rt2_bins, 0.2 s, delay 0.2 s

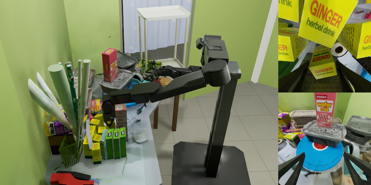R 445 -226 178, 94 0 -33, 1 -100 2, 99. L 631 228 78, 0 -3 -100, 34 -94 3, 68. Camera 230 1564 1254, 12 -82 -56, -99 -15 0

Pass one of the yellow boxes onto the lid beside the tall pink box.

0 128 128 128 128 128 128 32 128 127 128 128 128 128 118
